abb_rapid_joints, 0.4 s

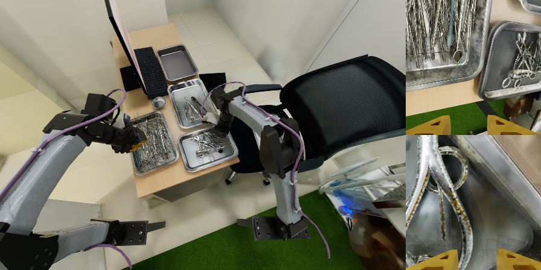R joints 25 135 111 -66 -5 -40, 407 -109 38, -4 8 -100, 90 -42 -7, 22. L joints -8 85 74 -63 22 -39, 299 206 188, 21 -41 -89, 42 -79 46, 21. Camera 48 -9 736, 45 -2 -89, -3 -100 0
T_ROB_R: MoveAbsJ [24.5,134.5,111.1,-66.4,-4.9,-40.4], vmax, fine, tool0;
T_ROB_R: g_MoveTo 21.9;
T_ROB_L: MoveAbsJ [-7.6,84.6,73.9,-63.1,22.2,-38.6], vmax, fine, tool0;
T_ROB_L: g_MoveTo 20.9;

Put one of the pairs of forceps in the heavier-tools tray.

T_ROB_R: MoveAbsJ [25.0,135.5,109.1,-65.6,-4.7,-40.5], vmax, fine, tool0;
T_ROB_R: g_MoveTo 21.0;
T_ROB_L: g_MoveTo 21.4;
